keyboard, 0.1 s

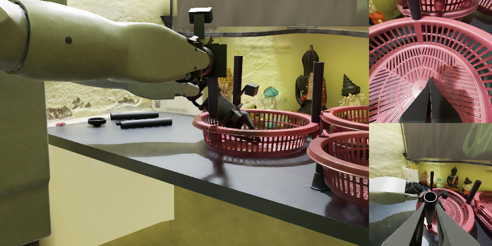R 57 73 1054, 27 7 96, 96 -3 -27, 21. L 175 273 1164, 73 63 -28, -37 1 -93, 0. Camera 293, 0 19 98, 100 0 0

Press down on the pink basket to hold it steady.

R> a1 w1 x21 L> d1 r1 w1
